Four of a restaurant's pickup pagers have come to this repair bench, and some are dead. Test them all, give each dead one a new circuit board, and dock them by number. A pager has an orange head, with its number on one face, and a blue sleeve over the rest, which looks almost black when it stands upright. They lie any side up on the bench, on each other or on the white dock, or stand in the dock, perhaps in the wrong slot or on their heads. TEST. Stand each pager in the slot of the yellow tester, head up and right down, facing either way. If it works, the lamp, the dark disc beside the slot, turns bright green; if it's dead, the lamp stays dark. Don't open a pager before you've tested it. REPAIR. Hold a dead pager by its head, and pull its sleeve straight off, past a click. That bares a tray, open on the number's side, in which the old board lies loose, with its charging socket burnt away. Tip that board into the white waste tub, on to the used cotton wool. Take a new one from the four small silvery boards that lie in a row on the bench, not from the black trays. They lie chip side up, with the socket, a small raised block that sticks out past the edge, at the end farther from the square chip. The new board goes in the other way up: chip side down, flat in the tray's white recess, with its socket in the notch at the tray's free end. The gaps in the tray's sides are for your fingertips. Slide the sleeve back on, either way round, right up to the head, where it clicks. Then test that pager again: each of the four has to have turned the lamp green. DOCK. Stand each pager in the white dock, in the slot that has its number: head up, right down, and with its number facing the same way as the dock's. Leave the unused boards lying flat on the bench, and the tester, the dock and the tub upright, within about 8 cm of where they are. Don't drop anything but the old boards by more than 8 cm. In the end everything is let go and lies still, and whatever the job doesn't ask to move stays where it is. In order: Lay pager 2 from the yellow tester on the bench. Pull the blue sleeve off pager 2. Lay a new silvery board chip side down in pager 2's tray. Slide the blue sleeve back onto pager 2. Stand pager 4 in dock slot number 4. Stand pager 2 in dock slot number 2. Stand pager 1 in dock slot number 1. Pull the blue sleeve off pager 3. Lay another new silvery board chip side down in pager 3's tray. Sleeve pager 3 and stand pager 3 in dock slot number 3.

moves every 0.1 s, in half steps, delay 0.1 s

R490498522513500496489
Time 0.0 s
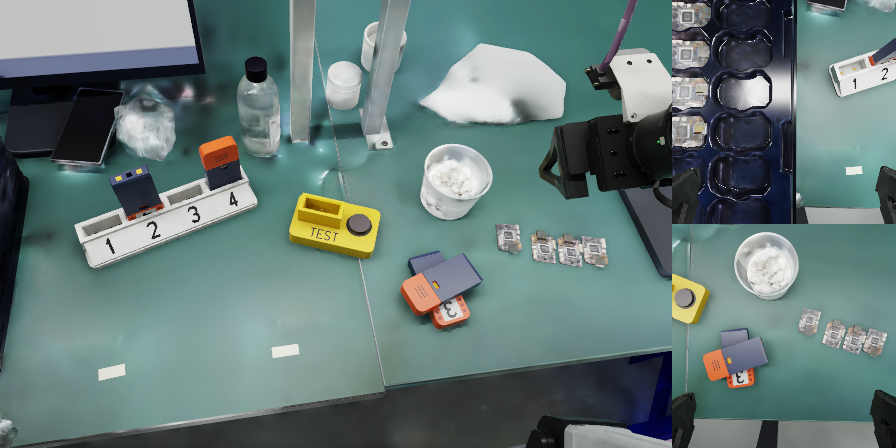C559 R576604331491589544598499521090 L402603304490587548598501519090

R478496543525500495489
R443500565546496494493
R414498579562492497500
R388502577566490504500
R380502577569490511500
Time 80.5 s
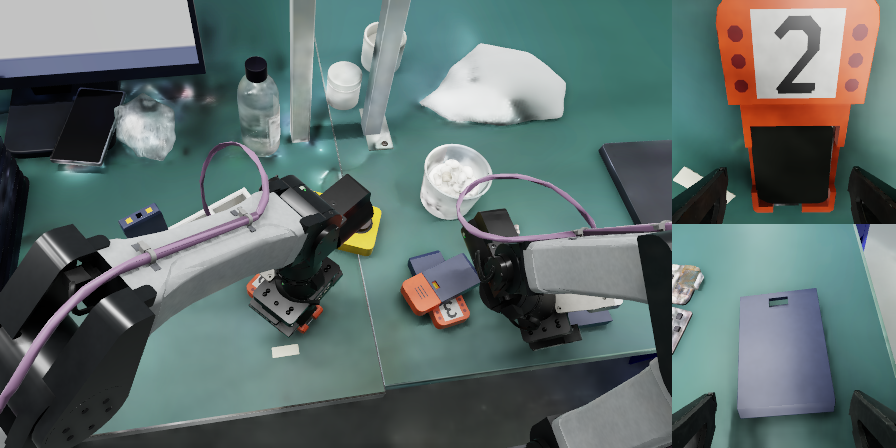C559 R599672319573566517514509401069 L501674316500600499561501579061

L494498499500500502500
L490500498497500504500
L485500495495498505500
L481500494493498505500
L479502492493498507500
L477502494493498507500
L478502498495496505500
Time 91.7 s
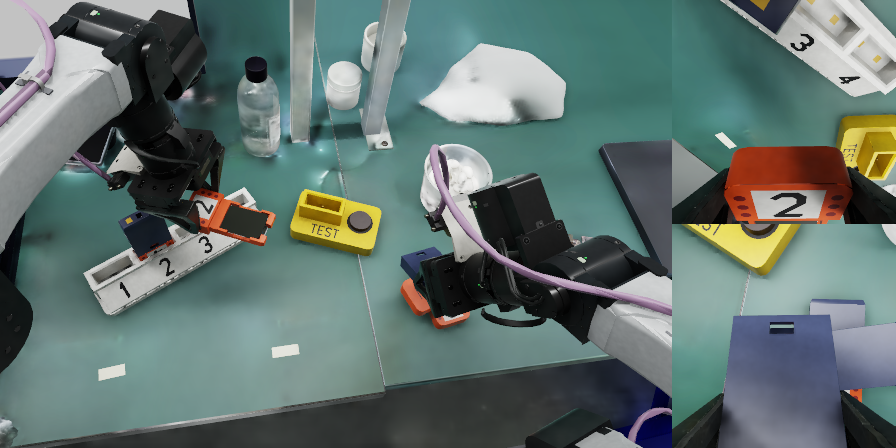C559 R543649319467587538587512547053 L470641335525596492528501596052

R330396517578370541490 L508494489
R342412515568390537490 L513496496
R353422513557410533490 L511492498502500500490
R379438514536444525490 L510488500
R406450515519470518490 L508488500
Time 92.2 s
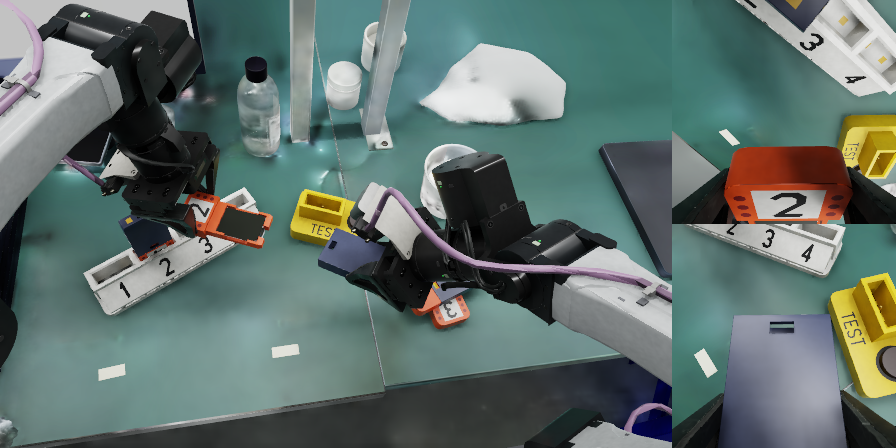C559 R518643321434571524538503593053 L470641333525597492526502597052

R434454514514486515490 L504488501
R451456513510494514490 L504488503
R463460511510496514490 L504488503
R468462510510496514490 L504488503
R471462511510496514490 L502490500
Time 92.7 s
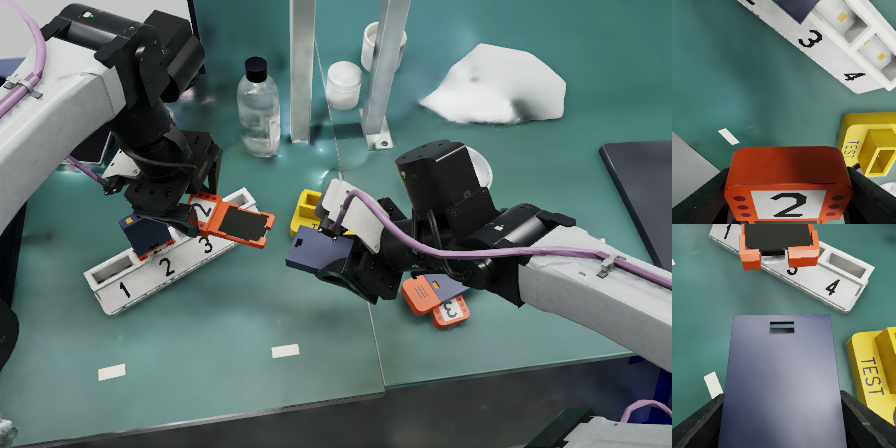C559 R509642321430569520528501596053 L470640333525597493527500596052

R474460509510498514490 L500494498
R476458510510498514490 L498496498
R476458510510498514490 L498498498
R477458512510498514490
R477458512510498514490
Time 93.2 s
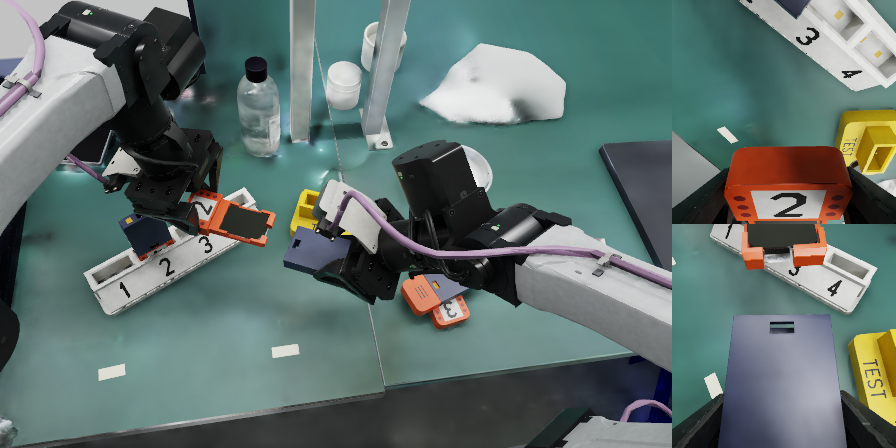C559 R509642321430569519528501596053 L470640333525597493526500596052

R480464508508498512490
R485474503504498509490
R492486499503498507490
R496492497
R498494498
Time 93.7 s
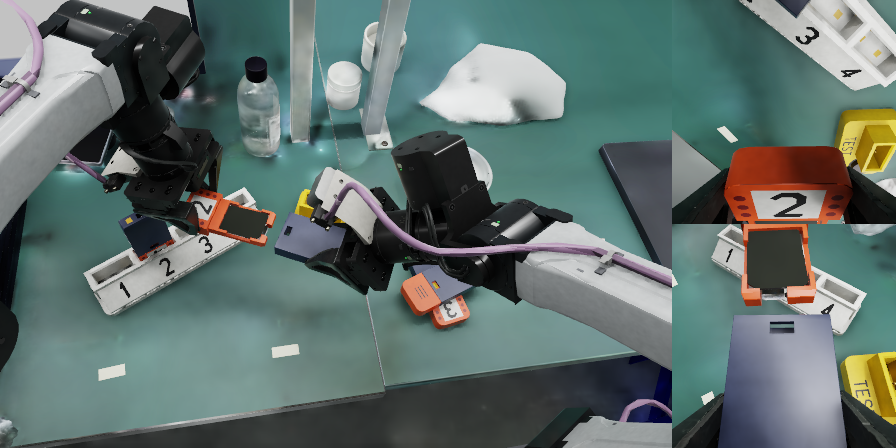C559 R506638323427564522528499596053 L470639333525597493526500596052

R501498496
R503500496
R503500496
R503504496
R503506496
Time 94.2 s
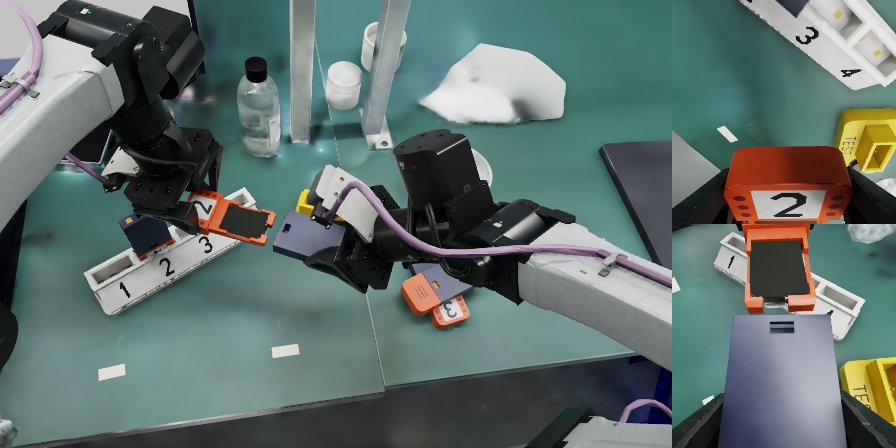C559 R506637323426563522527499596053 L470639333525597493526500596052

R502506498
R502508498
R502508498
R502506498
R502506498
R502506498
R502506498
R502506498
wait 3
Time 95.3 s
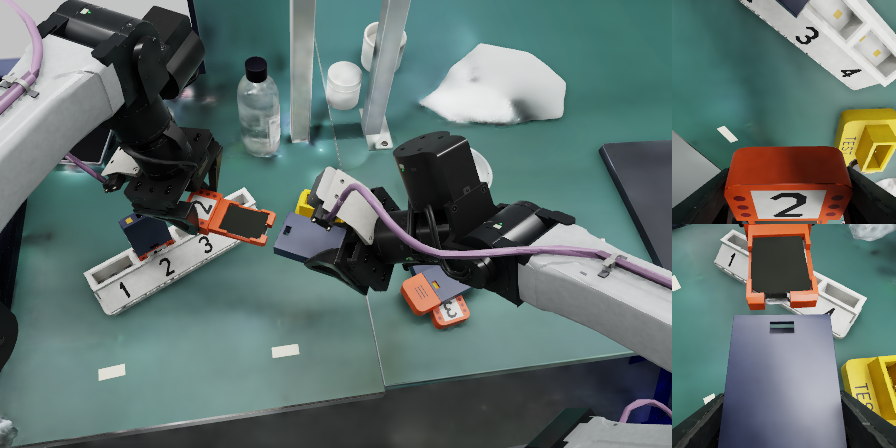C559 R506637323426563522527499596053 L470639333525597493526500596052

hold
R500500500 L502500498
L504500499498500498490
L507498497
L509498498499500496490
R500500498 L509498496
L509498496
L509498498
L508496500
L508496500
L508496500
L506496499
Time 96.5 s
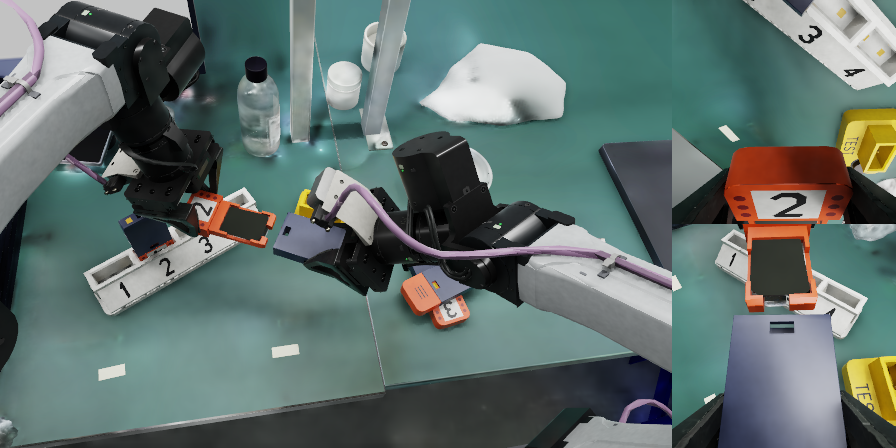C559 R506637322426564521527499596053 L471640333526596492526501596052

L506496501
L504498501
hold
hold
hold
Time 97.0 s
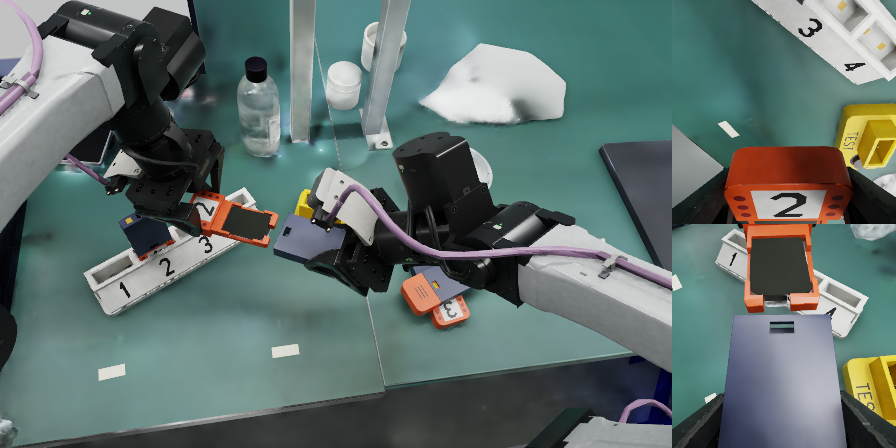C559 R506637322426564521527499596053 L471639333527596493526500596052

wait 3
R500500498 L500500498
R498500498 L505500497
L507500495500502500490
R498498498 L509500496
R498498498500498500490 L509500494500504500490
R496498497 L511500494
R495500495 L512500492500504500490
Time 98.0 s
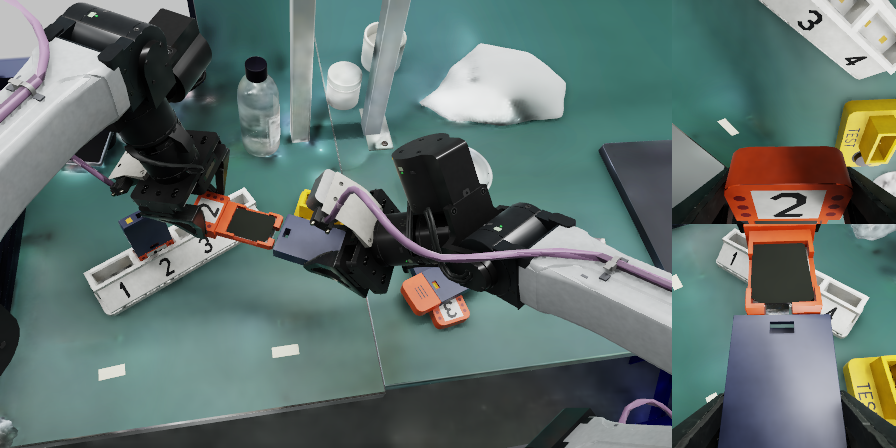C559 R506638322426564521527499596053 L473639332527596493528500596052

R495498495 L512500492500504500490
R495498495 L509500494500504500490
R496498497 L507500495
R496498497500498502490 L505500497
R496498497
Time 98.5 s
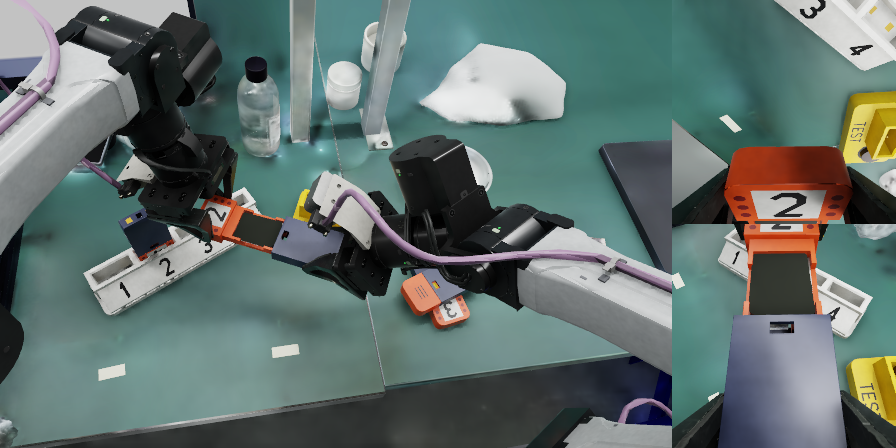C559 R505638321426564521526499596053 L475639331527596492530500595052

R496498499
R496498499
R496498499
R496498499
R496498499
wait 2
L506500499498500498490
L511500498
L521500496499500494490
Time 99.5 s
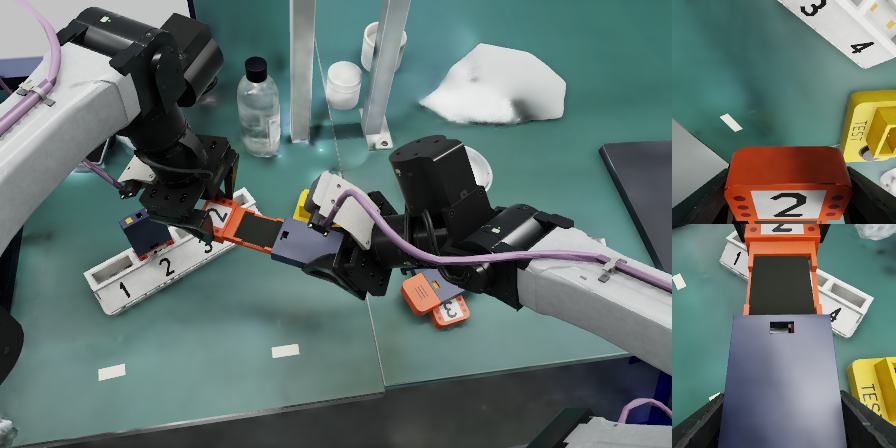C559 R505637321426564521526499597053 L476639331527596492530500595052

L529500495500500492490
L536500494500500490490
L540502495500500490490
L542502494498498491490
L550502491498498491490
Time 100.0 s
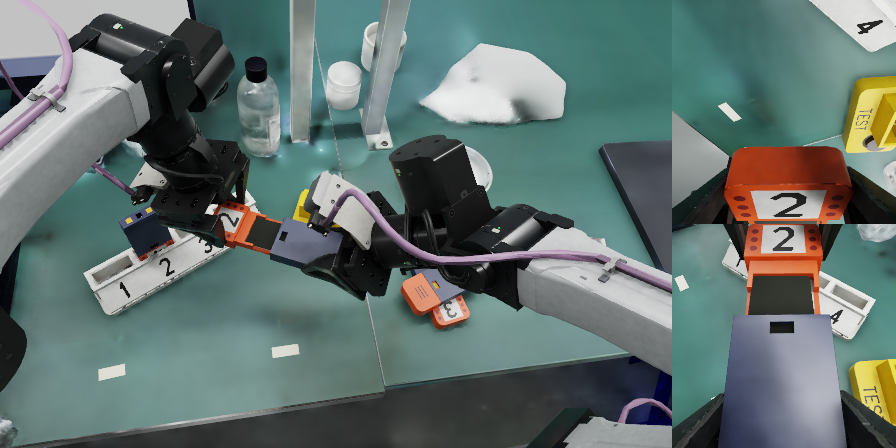C559 R505637321425564520526500597053 L479639329530595491530500595052

L563500487498500491490
L572500483498500491490
R499498504 L583496481497502485490
R499496504 L587492482495502481490
R499496506 L593484481491504472490
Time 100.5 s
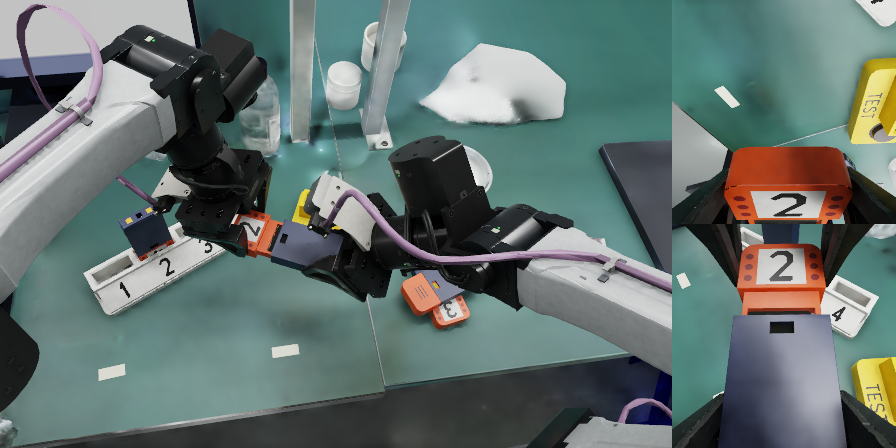C559 R505638320426564519525500597053 L487639326529595491529500596053

R499496504 L597478480491504464490
R499498504 L600478478489506461490
L602478476489508461490
L596482475490508468490
L590486476491508474490
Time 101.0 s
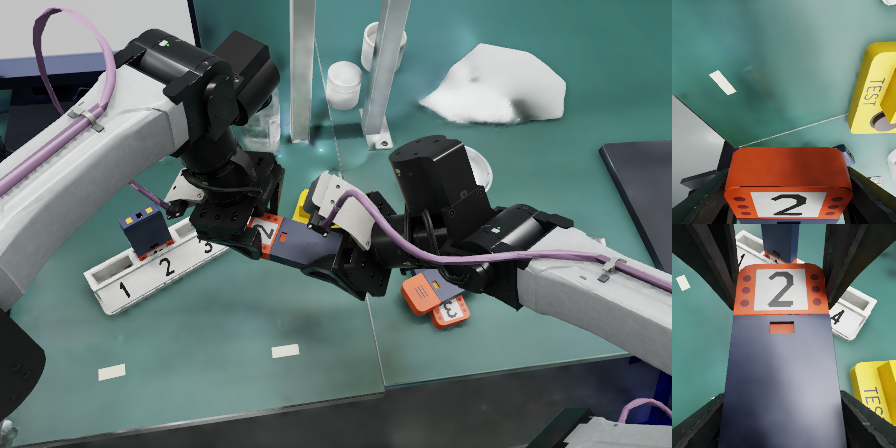C559 R505637321425563520525499597053 L490638325531595492528500596053

L575492479493508480490
L559494487496508487490
L538498493499508496490
L516502499501508504490
L509506504503506507490
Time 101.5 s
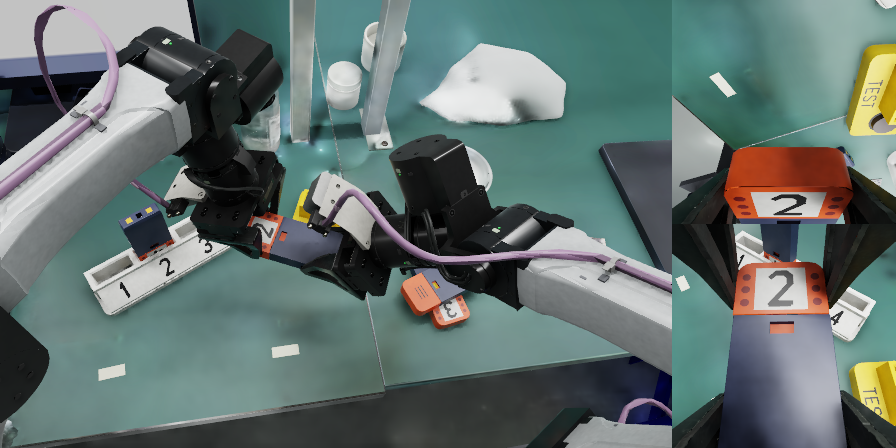C559 R505637321425563520525499597053 L490638326529596493528499596053

R504504499 L501512504502506509490
R505508497 L506514503499504506490
R505508497 L510514502499504504490
R505508497 L510514502
R505508497 L510514502
R505508497 L510514502
R505508497 L510514502
R505508497 L510514502
R505508497 L509514504
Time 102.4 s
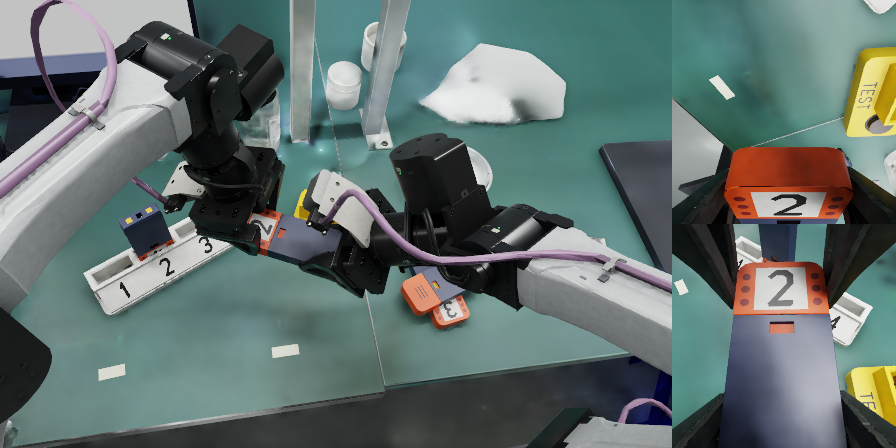C559 R504637321424562521525498597053 L490637326527596493528499596053

R504504499 L507510503
L506506503
L504504503
L502502502
L502502502
L502502502
L502502502
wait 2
R500498500500498500521
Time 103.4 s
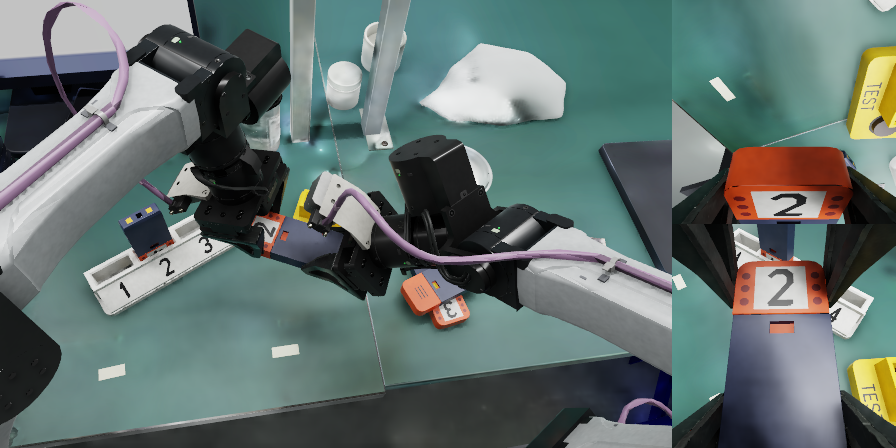C559 R505638321426564521526499596053 L490638326526596492529500596053

R500500500500500500521 L500500500
R507500495498498500519
R514496492 L486500499496496501490
R528486483498496500500 L479500502496494501490
R541474477498494502500 L479500502496494501490
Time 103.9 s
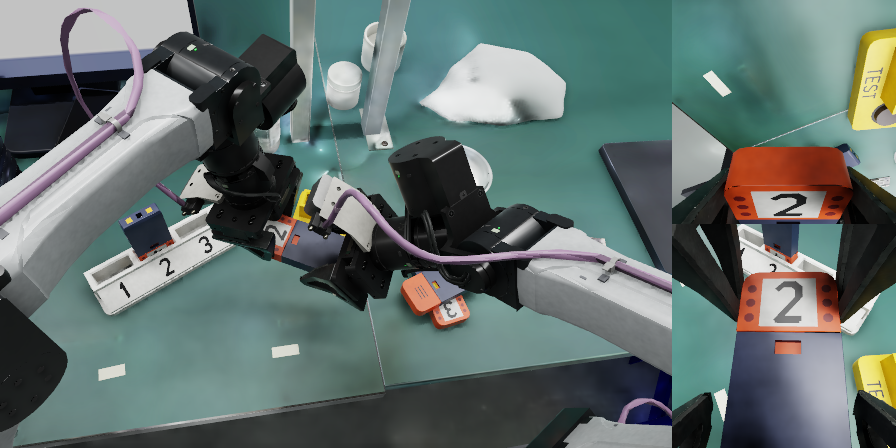C559 R506638320426565518525501597073 L494638325526596494533497594053

R548442493505496517500 L485498517508504501490
R549418511512498533500 L495496528518516501490
R556420539522502547500 L516484558555542502490
R564430559530502555500 L534472590585564502490
R573468569537504550500 L540456593607576506490
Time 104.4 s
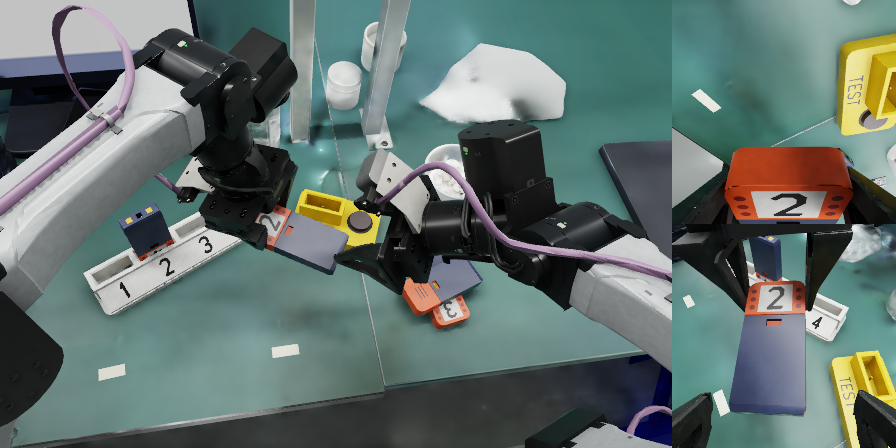C559 R518627325417550526531502595073 L492641332525597504544486589053

R574488571543504543500 L547424588621582508490
R566516561543500532500 L550398579626580511490
R561534556542500526500 L550386581628574514490
R551552542529502518500 L546388582625562517490
R545560533518506512500 L540396579620554521490
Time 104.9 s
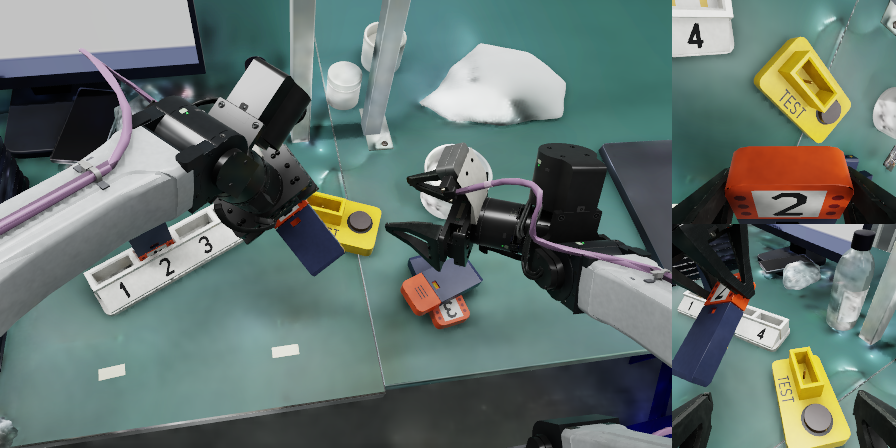C559 R533636337413530538539498592073 L496639339527588540578456544053

R531548518507506505500 L539396574618544524490
R523540506498506502500 L538388568618536524490
R512518500 L537376564616528524490
R507508497 L534366559616520524490
R505506497 L528360558614512523490
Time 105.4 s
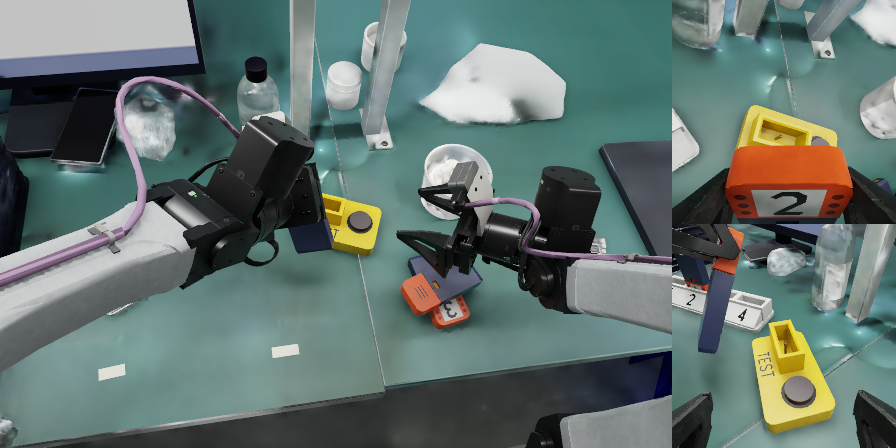C559 R538645341413529541543500590073 L501639346528564571594466494053

R505506495 L523360553612504523490
R505506495 L521380549600498523490
R505506495 L522406545589492523490
R505504497 L526454537560492517490
L528486526539494511490
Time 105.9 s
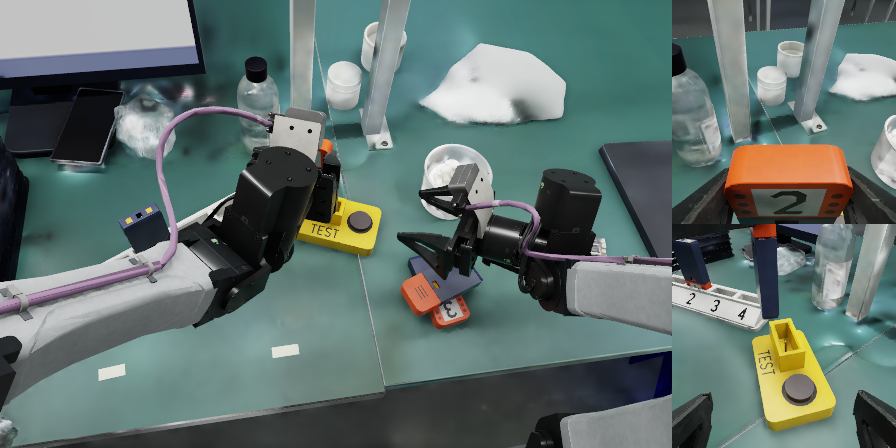C559 R538646340413528541543500590073 L505632354525530592597495476053

L522490514523496498490
L523478506517498487490
L522466504515498483490
L522464500515498483490
L520472500513498484490
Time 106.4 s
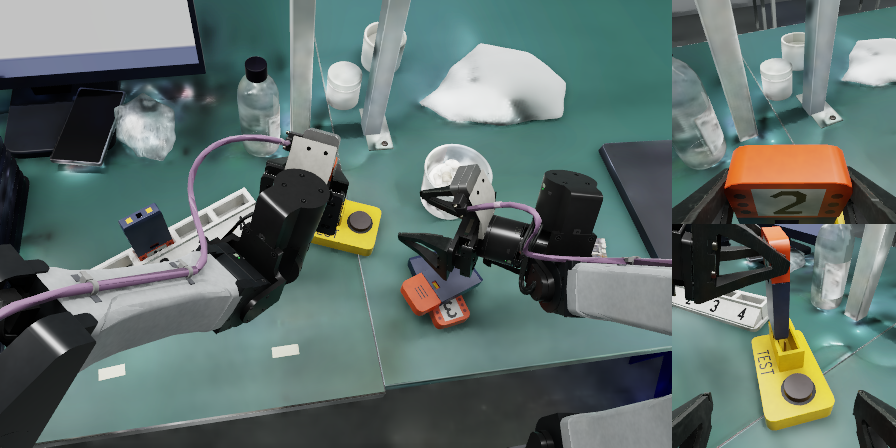C559 R538646340413528542543500590073 L506640356522529593597504476053

L521478498511498484490
L518478499511500486490
L519478497510500488490
L517478497510500490490
L517478497510500490490
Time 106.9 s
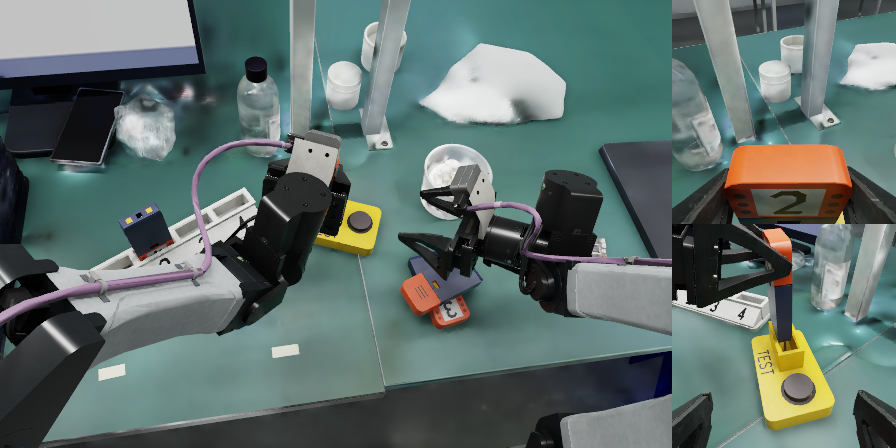C559 R538646340413528542543500590073 L507640356522527594597503477053

L517478497510500490490
L517478497510500490490
L514478499508500489490
L508478500508500491490
L504480503505500493490
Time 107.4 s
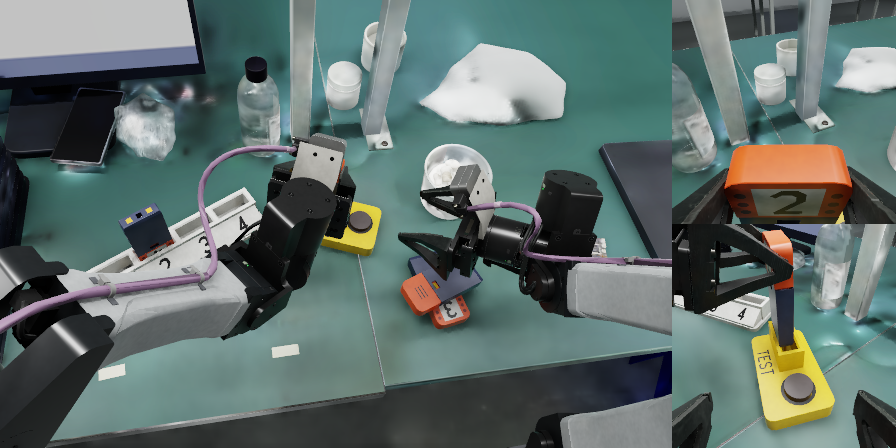C559 R538646340413528542543500590073 L509640355523526594597501476053

L499480504505498495490
L497484504
L497486504
L497488504
L497490504
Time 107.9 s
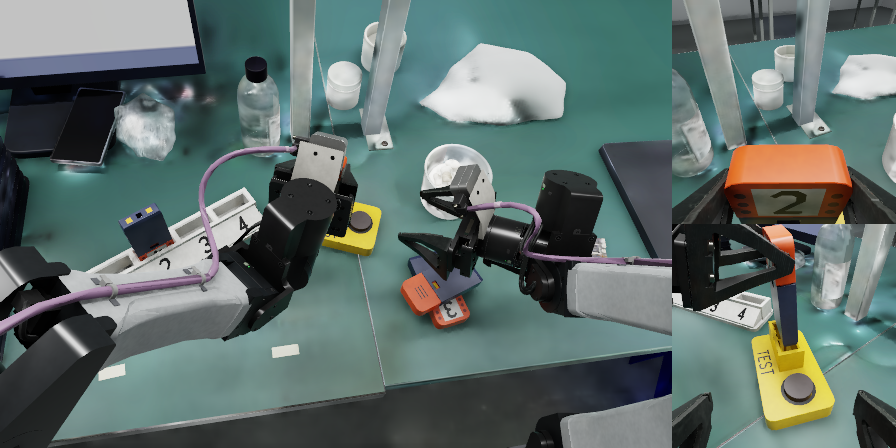C559 R538646340413528542543500590073 L510639355523523594597500476053

L497492504
L498492502
L500490502
L500492502
L500492502
L500492500
L502494500
L500494500
L500494500
L500496500
L500496500
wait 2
L498498500
L498502500498498500490
L496502501
L496504499498496500490
L494506499
L494508499
L496514499496498501490
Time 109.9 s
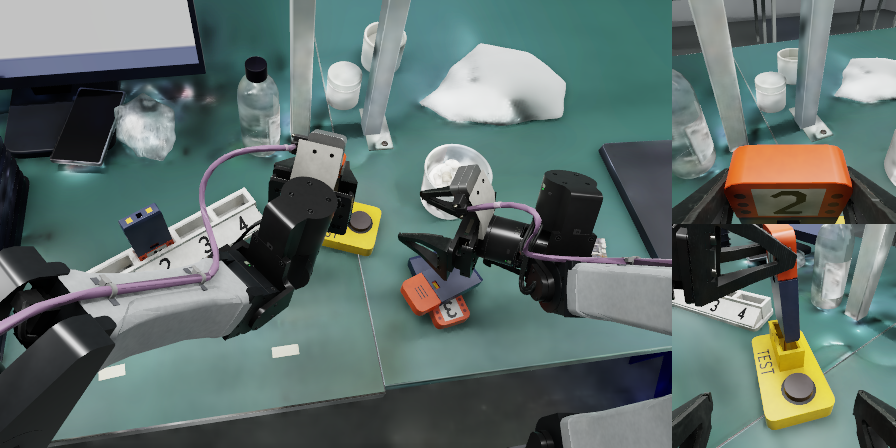C559 R538646340413528542543500590073 L509638356522523595597499478053

L498518500
L498526500493500503490
L498532500493500505490
L500540500493500505490
L500548498491500506490
L500564498488500508490
L498578500486500512490
L500586500485500514490
L500588498485500514490
L502568500490500510490
L502554500492500509490
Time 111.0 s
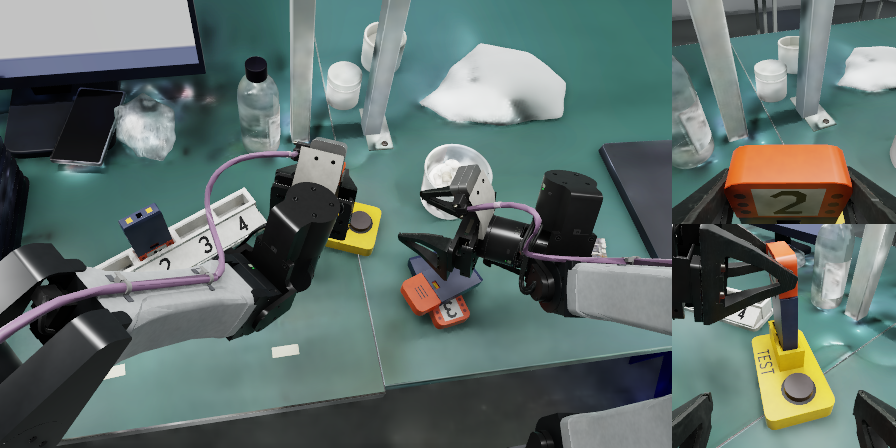C559 R538646340413528542543500590073 L509643356521526594597500478053

L502540502495500507490
L504532503497500506490
L501532504497500506490
L502534502495500505490
L502534502495500505490
L502534502495500505490
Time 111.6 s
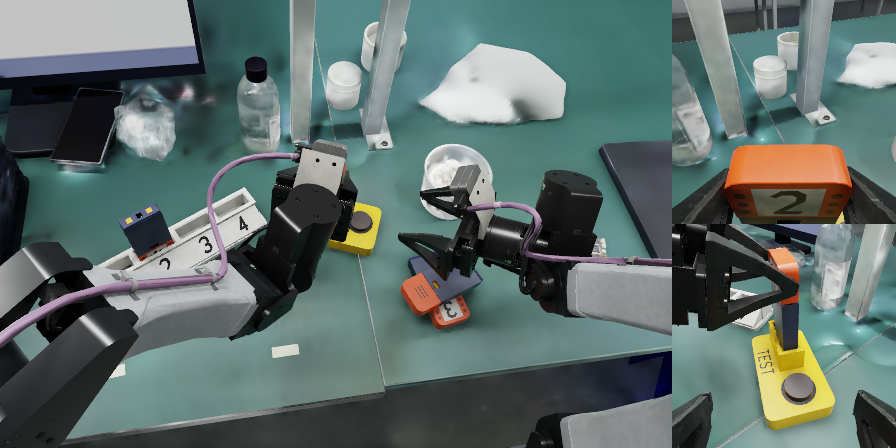C559 R538646340413528542543500590073 L510644356521526594597501478053

L502534502495500505490
L502534502495500505490
L502532502497500506490
L500524500
L500512498
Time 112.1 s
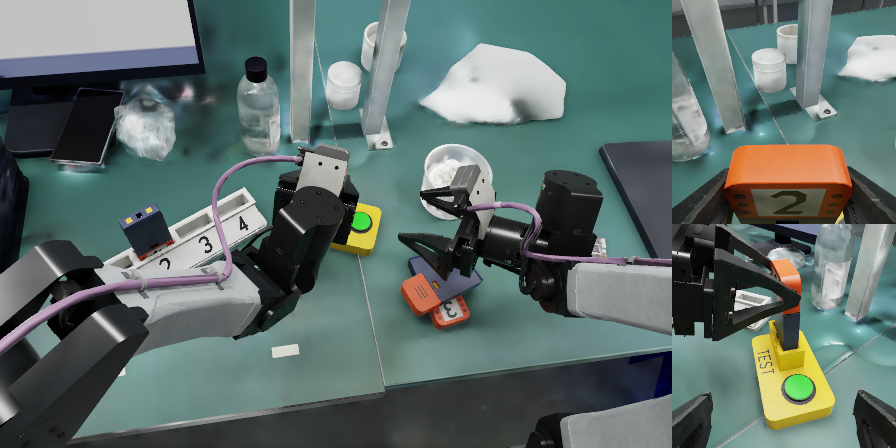C559 R538646340413528542543500590073 L510648356521528594597502478053

hold
hold
L496502499
L496502499
L498502498
hold
hold
L496502499
L496502499
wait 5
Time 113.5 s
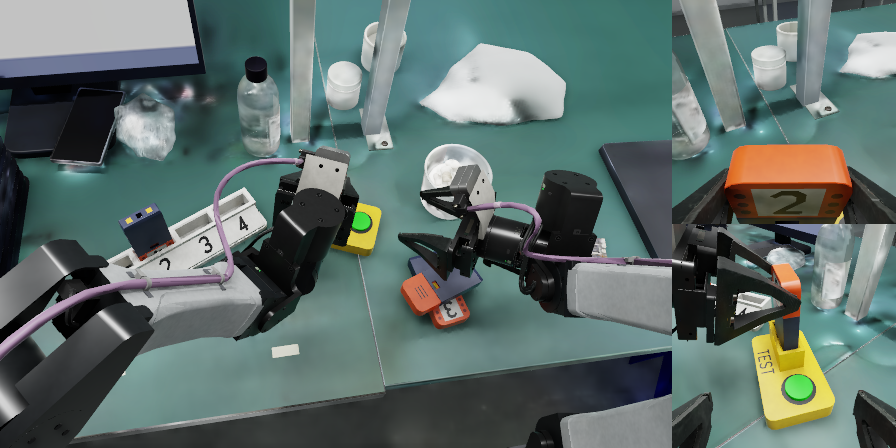C559 R538646340413528542543500590073 L510648356521528594597503478053

hold
L502500500
L504498503498502498490
L505488505501502496490
L505478507
L507460505505502493490
L505444505508500491490
L505426505510502488490
L506406503513502486490
L504392503515502485490
L504382503517502483490
